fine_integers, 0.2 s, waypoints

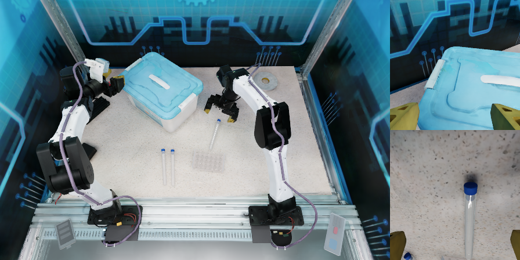R 414 -102 73, -6 25 -97, -31 -93 -22, 89. L 471 311 269, 84 -48 -26, -49 -87 2, 60. Camera -169 0 953, 50 0 -87, 0 -100 0
41375,-10172,7311,-28654,4391,1367,8900,47129,31083,26874,21962,-5661,16727,5951

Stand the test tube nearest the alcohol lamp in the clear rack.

39240,-10531,6317,-29382,4083,2872,8938,46730,30965,26914,22056,-5733,16731,5932
